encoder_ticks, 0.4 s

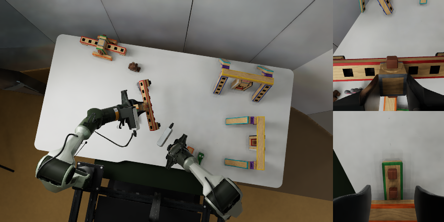R joints 53 106 -50 -2 37 -16, 172 -70 67, -2 2 -100, 95 -33 -2, 48. L joints -13 94 -42 90 -36 -43, 332 105 162, 41 -66 -63, -90 -38 -20, 31. Camera 210 -23 1295, 11 2 -99, 18 -98 0
2648,3260,1484,2029,2473,1864,48,1899,3120,1574,3074,1643,1558,31

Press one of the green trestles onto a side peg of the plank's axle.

2662,3295,1491,2001,2436,1863,49,1899,3120,1574,3074,1643,1558,0
